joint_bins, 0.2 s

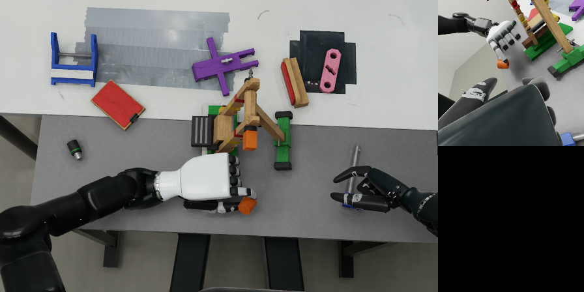R joints -56 -78 76 -34 75 25 -15, 327 -182 146, 6 94 -35, 77 -27 -58, 34, tips -11 67 197, -5 118 196, -15 81 136, -37 91 130, -58 103 126. L joints -44 36 -75 9 47 -25 42, 311 -29 76, -37 -81 -46, 27 -57 78, 26, tips 18 59 193, 27 138 187, 33 95 136, 54 101 128, 77 112 122. Camera 129 26 1140, 26 1 -96, 3 -100 0

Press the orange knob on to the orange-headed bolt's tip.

106 132 149 150 173 128 162 113 128 128 128 128 128 128 128 128 128 128 128 128 128 128 128 128 128 128 128 128 128 128 0 128 128 128 128 128 128 128 128 128 128 128 128 128 128 128
